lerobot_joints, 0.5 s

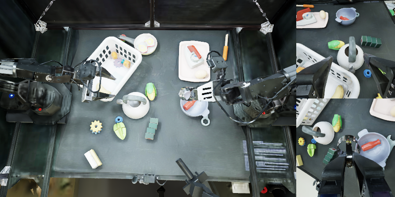R joints 19 -26 38 -33 60 110, -10 -160 208, 32 48 -82, 29 -87 -40, 7. L joints 5 -37 62 -27 6 29, 15 147 188, 0 -87 -50, -100 0 0, 61. Camera -279 -2 925, 32 2 -95, 2 -100 -1
{"right_j1.pos": 19.2, "right_j2.pos": -26.3, "right_j3.pos": 37.6, "right_j4.pos": -32.6, "right_j5.pos": 59.5, "right_j6.pos": 109.8, "right_grip.pos": 11, "left_j1.pos": 4.7, "left_j2.pos": -37.0, "left_j3.pos": 61.6, "left_j4.pos": -26.8, "left_j5.pos": 6.2, "left_j6.pos": 29.2, "left_grip.pos": 100}

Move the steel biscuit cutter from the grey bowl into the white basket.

{"right_j1.pos": 8.0, "right_j2.pos": -15.2, "right_j3.pos": 26.8, "right_j4.pos": -26.8, "right_j5.pos": 52.4, "right_j6.pos": 90.4, "right_grip.pos": 0, "left_j1.pos": -0.6, "left_j2.pos": -32.5, "left_j3.pos": 56.4, "left_j4.pos": -12.5, "left_j5.pos": 15.7, "left_j6.pos": 20.8, "left_grip.pos": 100}
